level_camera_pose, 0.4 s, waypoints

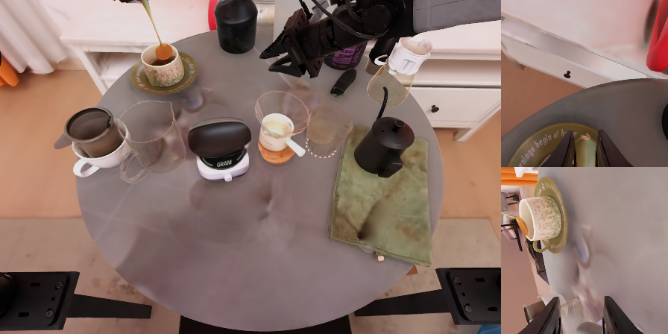R 43 331 450, -74 60 31, 58 80 -18, 29. L -234 292 610, -12 77 63, 93 -15 35, 16. Camera 460, 1 86 51, 100 -1 0
R511583363426560531558580482029 L442573403488577563593485535016

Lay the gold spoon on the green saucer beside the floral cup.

R511583362427560532558580482028 L435576403494583555560459568001
